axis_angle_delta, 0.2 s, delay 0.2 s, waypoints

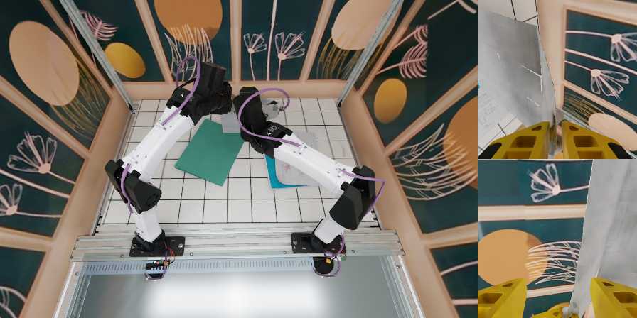R 421 -44 348, 98 -2 -20, -21 -4 -98, 45. L 448 25 332, 76 -33 -57, 60 -1 80, 8. Camera -106 -2 845, 50 -1 -87, -2 -100 0

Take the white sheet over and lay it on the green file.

right position: -0.1 0.0 0.2; rotation: 0.71 0.00 0.71 0.9; gripper: 4.7
left position: -0.3 0.3 0.1; rotation: 0.78 0.05 0.63 1.2; gripper: 0.0
